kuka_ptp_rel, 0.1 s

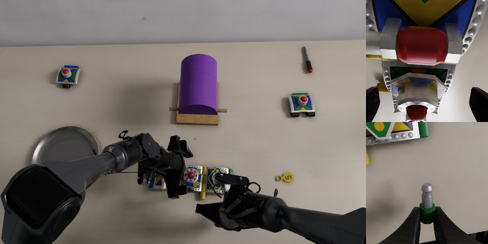R joints 54 94 -41 0 42 74, 118 -91 50, 0 0 -100, -21 -98 0, 14. L joints -37 109 -53 -53 32 -82, 244 10 45, 0 -50 -87, 100 0 0, 94. Camera 10 -1 872, 43 3 -90, 1 -100 -3

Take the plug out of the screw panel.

R: GRIP(0.0)
L: PTP_REL {A1 0.24, A2 -0.56, A3 -0.06, A4 0.74, A5 0.51, A6 -0.66}
L: GRIP(95.8)
